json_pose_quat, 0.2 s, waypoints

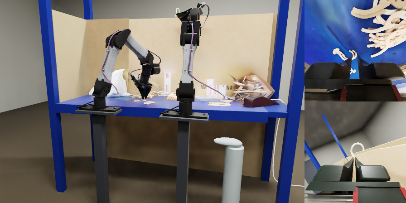R 496 -101 558, 56 54 63, 83 -29 -49, 5. L 313 85 25, 14 30 -94, 87 -49 -3, 20. Camera -1009 -361 268, 94 28 -19, 28 -96 0
{"right": {"position": [0.496, -0.101, 0.558], "rotation": [0.597, -0.430, -0.020, -0.677], "gripper": 0.005}, "left": {"position": [0.313, 0.085, 0.025], "rotation": [0.097, -0.852, -0.495, -0.140], "gripper": 0.020}}

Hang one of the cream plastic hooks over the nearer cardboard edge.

{"right": {"position": [0.498, -0.101, 0.556], "rotation": [0.596, -0.435, -0.017, -0.675], "gripper": 0.000}, "left": {"position": [0.305, 0.097, 0.005], "rotation": [0.118, -0.854, -0.490, -0.127]}}
